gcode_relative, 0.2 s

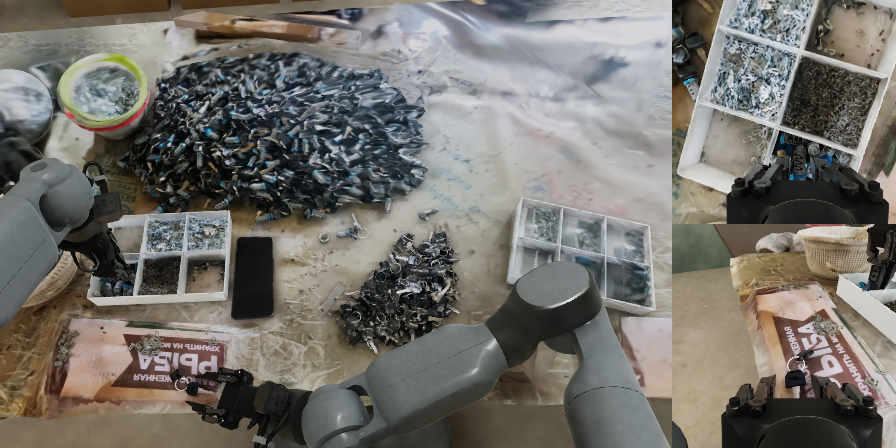R 292 292 26, 30 79 -53, 94 -35 0, 42. L 523 430 37, 0 0 -100, -97 -25 0, 24. Camera 127 61 931, 46 -5 -89, -11 -99 0

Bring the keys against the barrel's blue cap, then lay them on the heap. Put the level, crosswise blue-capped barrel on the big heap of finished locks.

T1 G91 G1 X0.4 Y-0.3 Z0.0 A0.0 B0.1 C-0.1 S41.7
T2 G91 G1 X-0.4 Y0.0 Z0.0 A0.0 B0.0 C0.0 S22.7
